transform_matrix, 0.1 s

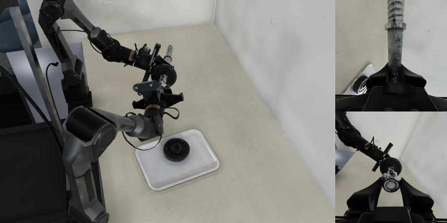R 283 58 227, 37 90 -23, 91 -30 28, 46. L 346 191 191, 88 -36 -32, 37 8 93, 22. Camera 98 -745 994, 17 66 -73, 97 -25 0
right matrix: -0.186 0.912 0.366 0.283 0.312 -0.298 0.902 0.058 0.932 0.282 -0.229 0.227; gripper: 0.046
left matrix: 0.308 0.370 0.877 0.346 0.929 0.081 -0.361 0.191 -0.205 0.926 -0.318 0.191; gripper: 0.022

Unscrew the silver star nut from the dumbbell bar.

right matrix: -0.676 0.641 0.362 0.281 0.416 -0.073 0.907 0.058 0.608 0.764 -0.217 0.228; gripper: 0.040
left matrix: 0.308 0.369 0.877 0.346 0.929 0.081 -0.360 0.191 -0.204 0.926 -0.318 0.191; gripper: 0.000
